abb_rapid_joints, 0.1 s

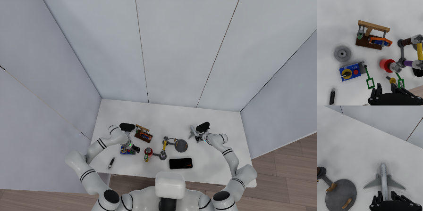R joints 31 90 -111 -70 -126 -59 172, 435 -257 58, 35 17 -92, 45 -89 0, 29. L joints -45 -74 120 94 98 85 -215, 299 188 169, -3 -19 -98, -24 -95 19, 30. Camera 27 21 1349, 46 1 -89, 1 -100 -1
T_ROB_R: MoveAbsJ [30.5,89.9,-111.5,-69.9,-125.7,-59.0,172.0], vmax, fine, tool0;
T_ROB_R: g_MoveTo 29.2;
T_ROB_L: MoveAbsJ [-44.6,-73.7,119.6,94.0,97.8,85.1,-215.2], vmax, fine, tool0;
T_ROB_L: g_MoveTo 30.1;

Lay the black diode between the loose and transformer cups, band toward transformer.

T_ROB_R: MoveAbsJ [30.1,89.4,-111.3,-70.3,-125.5,-59.0,171.7], vmax, fine, tool0;
T_ROB_R: g_MoveTo 27.6;
T_ROB_L: MoveAbsJ [-40.7,-70.5,118.8,96.6,97.5,84.9,-213.5], vmax, fine, tool0;
T_ROB_L: g_MoveTo 30.3;
